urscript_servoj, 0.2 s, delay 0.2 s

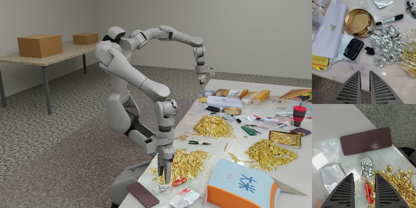R joints 29 -65 -145 -76 -131 40 -49, 211 -539 73, 0 0 -100, -68 73 0, 60. L joints -45 79 144 -92 -143 58 48, 200 482 149, 12 9 -99, 25 -97 -6, 25. Base. Camera 555 -1638 849, -31 89 -34, 94 33 0
servoj([0.4974, -1.1375, -2.5376, -1.3299, -2.2936, 0.6986, -0.8581]) # right
rq_move(126) # right
servoj([-0.7847, 1.3757, 2.5091, -1.6035, -2.4946, 1.0080, 0.8364]) # left
rq_move(202) # left
set_base([0.000, 0.000, 0.0000])

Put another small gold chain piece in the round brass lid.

servoj([-0.9850, 1.5245, 2.6838, -1.7744, -2.7117, 1.0431, 1.1064]) # left
rq_move(191) # left
set_base([0.000, 0.000, -0.0002])
